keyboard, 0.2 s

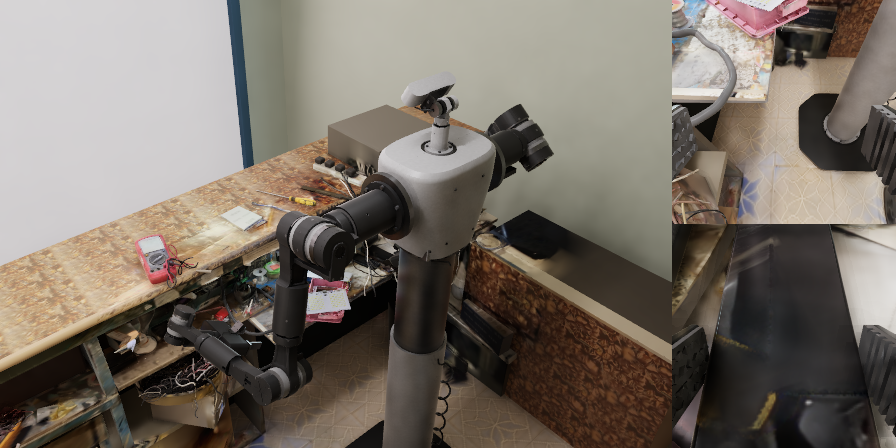R 224 1450 1875, -58 64 50, 65 -1 76, 67. L -272 1343 1329, 62 55 55, 67 0 -75, 79. Camera 1458, 0 56 83, 100 0 0

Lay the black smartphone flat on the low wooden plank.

R> d4 r6 s1 x41 L> x1
